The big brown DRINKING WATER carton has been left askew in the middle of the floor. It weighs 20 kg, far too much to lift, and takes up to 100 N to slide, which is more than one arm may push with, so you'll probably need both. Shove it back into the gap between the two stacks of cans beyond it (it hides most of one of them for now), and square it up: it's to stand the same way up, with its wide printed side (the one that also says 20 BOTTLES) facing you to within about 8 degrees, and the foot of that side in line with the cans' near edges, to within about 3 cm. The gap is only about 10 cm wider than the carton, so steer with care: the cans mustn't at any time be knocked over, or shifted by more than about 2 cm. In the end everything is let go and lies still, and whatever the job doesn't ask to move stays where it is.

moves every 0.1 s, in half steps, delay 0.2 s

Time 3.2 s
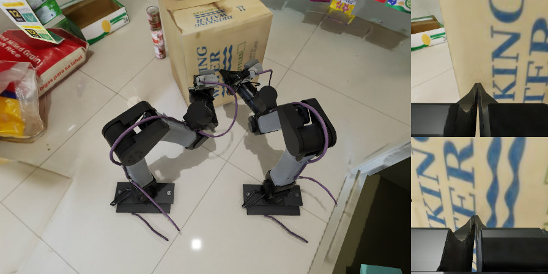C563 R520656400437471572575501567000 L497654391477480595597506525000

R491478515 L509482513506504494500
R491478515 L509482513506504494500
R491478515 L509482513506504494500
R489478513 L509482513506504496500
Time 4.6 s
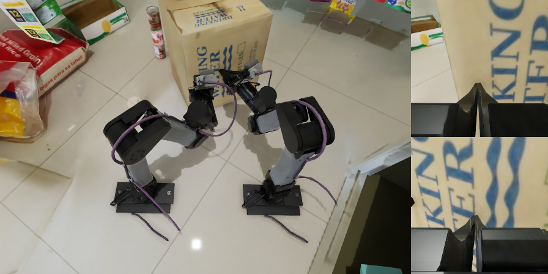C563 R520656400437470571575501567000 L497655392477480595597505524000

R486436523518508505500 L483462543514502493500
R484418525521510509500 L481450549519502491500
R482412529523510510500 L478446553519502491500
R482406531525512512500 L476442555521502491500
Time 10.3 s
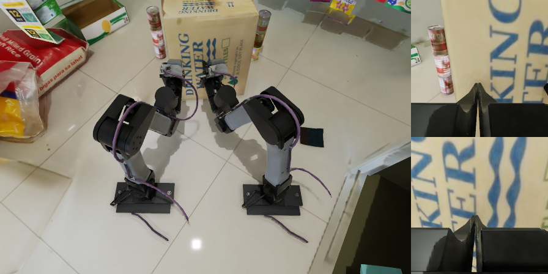C563 R505657411473467590596499529000 L481655409504469595600502496000

R515498459498502498500 L503498456
R496490468500498500500 L494494466502502500500
R473468488508494505500 L483484489506508500500
R476464506510492505500 L483484509506510498500
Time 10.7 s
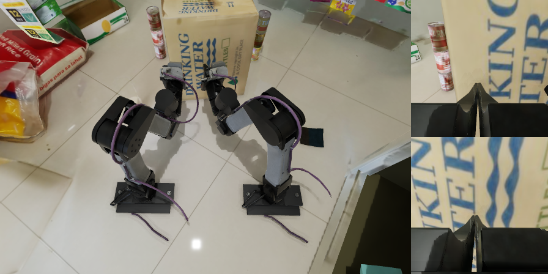C563 R505659409472470591596498529000 L481656406505470595600502496000

R485466521510492505500 L491488515504512498500
R490480525506494502500 L503488516504512498500
R492490526 L505488518504508498500
R506468530508502505500 L504470524508504497500
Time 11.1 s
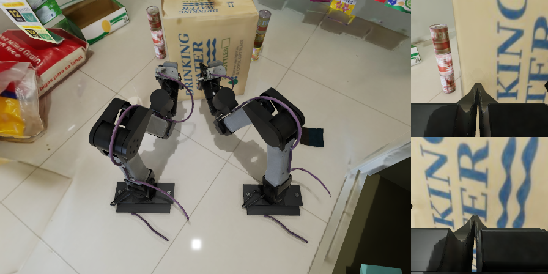C563 R502656409469467589595499532000 L478656407507469595600502493000

R518444533513506509500 L500450524514500495500
R526428536515508513500 L496436524518500493500
R533414540519510515500 L494422526520498493500
R535408542521512515500 L492416528522498493500
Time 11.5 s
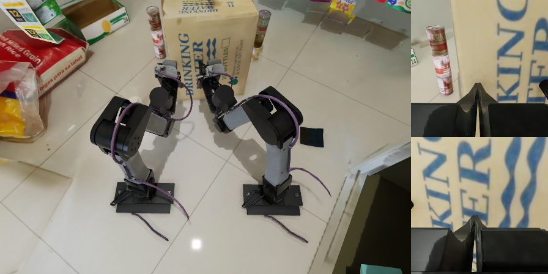C563 R501657411469467589595498533000 L478656409509469595600502491000

R537404545523514516500 L492410532525500492500
R535400548523516518500 L490408533527500492500
R535398552525516518500 L486404537527502492500
R532398556525518516500 L483404543527504492500
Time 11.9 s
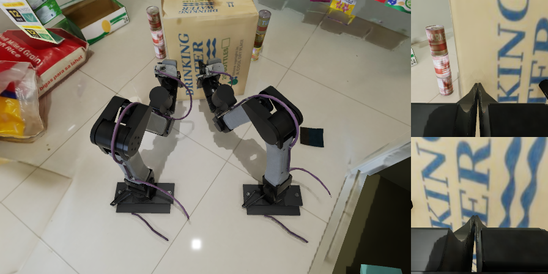C563 R501657411469468589594498533000 L478656409510469595600502491000

R530400560525520516500 L481404547529504492500
R528400564525522516500 L479404551529504492500
R526400566523524516500 L478404555528504494500
R525402570523524516500 L480402557528504494500
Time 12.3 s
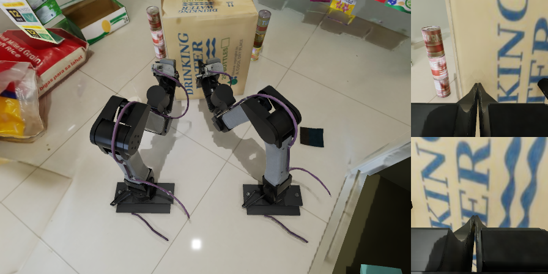C563 R501657412470467589595498531000 L478656410514469594599502486000

R525402572523524514500 L480402559526506494500
R525404574523524514500 L480402561529506492500
R529404574523524514500 L484400557529506492500
R531406570523522512500 L489400551528508494500
